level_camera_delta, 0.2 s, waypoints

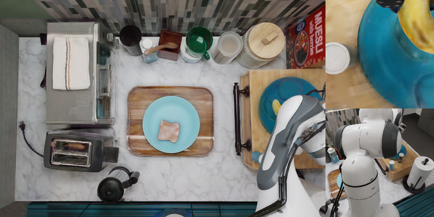R 436 858 16, 0 100 0, 24 0 97, 35. Camera 1088, -1 100 5, 100 1 0

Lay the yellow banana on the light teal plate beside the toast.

R440520500500500500466
